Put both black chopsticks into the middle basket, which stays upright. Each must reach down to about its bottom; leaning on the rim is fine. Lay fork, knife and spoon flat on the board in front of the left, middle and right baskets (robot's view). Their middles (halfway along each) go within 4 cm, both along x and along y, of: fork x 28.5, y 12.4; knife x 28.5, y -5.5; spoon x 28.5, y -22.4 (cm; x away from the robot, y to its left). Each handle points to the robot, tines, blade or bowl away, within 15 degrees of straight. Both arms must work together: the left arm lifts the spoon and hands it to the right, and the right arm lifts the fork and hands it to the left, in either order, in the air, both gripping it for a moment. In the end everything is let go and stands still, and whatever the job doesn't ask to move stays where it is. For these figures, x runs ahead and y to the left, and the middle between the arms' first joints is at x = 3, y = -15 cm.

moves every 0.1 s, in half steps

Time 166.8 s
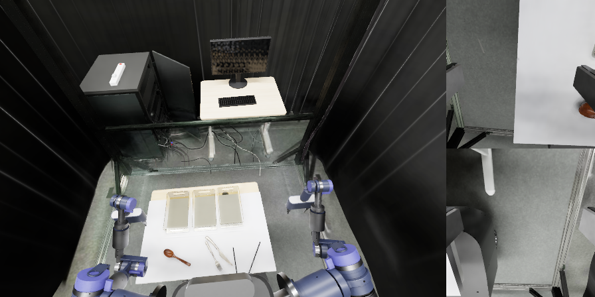C550 R603806377502600501600498508090e616790319 L366805359500600498599501510090e366790303

R485502505500504500493
R469504509500506500492
R431508516502514499474
R401512521503522497476
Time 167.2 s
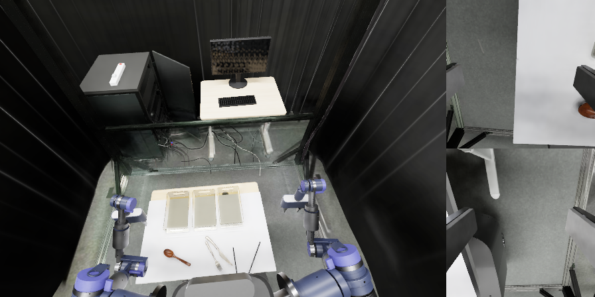C550 R593807380502600502600498498066e608791320 L366805359500600498599500510090e366790303

R386514503505522496471
R382516485506524498476
R388516455504524499480
R397514433503522497486
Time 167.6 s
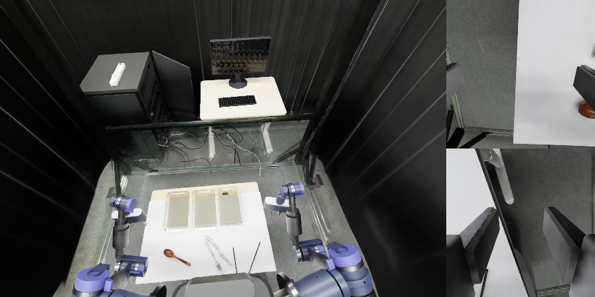C550 R570810375505600505598496479032e590793314 L366805359500600498599501510090e366790303

R415512412503518497491e448518434
R429512402503514497494e463518426
R438512393503512497500
R442510387501512497500
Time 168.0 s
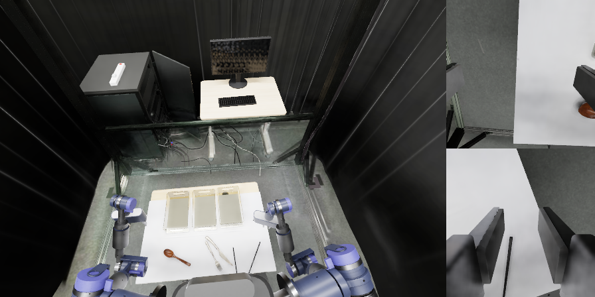C550 R555813354509599507594494467026e581796298 L366805359500600498599501510090e366790303

R445510388501514497500
R445512388501512497500
R446524403501508497500
R450536420501506497500e511506441
